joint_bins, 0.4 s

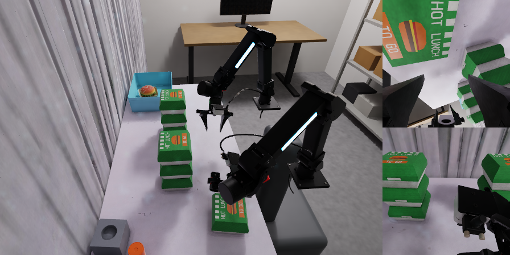R joints 22 105 54 -12 -37 -59, 316 -8 123, 11 69 -72, -99 3 -13, 60. L joints 28 106 68 -52 33 125, 330 322 132, 27 -50 -82, 95 -2 32, 71. Camera 473 818 794, -5 -78 -62, -100 7 0

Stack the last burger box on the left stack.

148 143 135 146 133 150 183 156 147 151 119 121 161 220
